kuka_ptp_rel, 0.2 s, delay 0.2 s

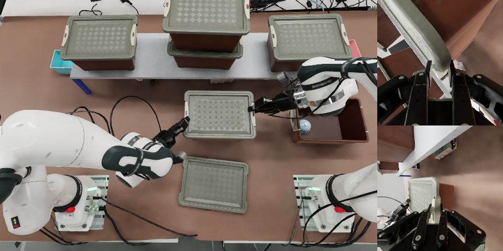R joints 34 -9 -4 -158 90 142 -48, 322 -216 158, 3 74 -68, -2 -68 -74, 27. L joints -71 5 2 -153 139 131 -46, 280 67 158, 74 -55 -39, 2 60 -80, 26. Camera -43 32 1036, 32 2 -95, 0 -100 -3

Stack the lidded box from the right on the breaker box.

R: PTP_REL {A1 -3.26, A2 -6.63, A3 -1.53, A4 -1.35, A5 -9.11, A6 -3.73, A7 6.59}
R: GRIP(0.0)
L: PTP_REL {A1 -0.12, A2 -2.16, A3 -0.17, A4 2.80, A5 -4.45, A6 3.02, A7 5.72}
L: GRIP(0.0)
